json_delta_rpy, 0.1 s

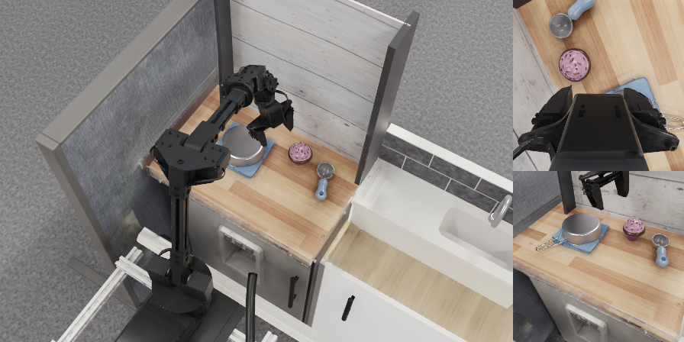R 346 30 109, 3 -23 -97, -92 38 -12, 55. Camera -249 -329 1107, 43 29 -86, 55 -84 -1

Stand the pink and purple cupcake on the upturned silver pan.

{"arm": {"position": {"x": 7.6, "y": -11.2, "z": -5.7}, "rotation": {"roll": 3.7, "pitch": -1.0, "yaw": -5.3}, "grip": 0.99}}
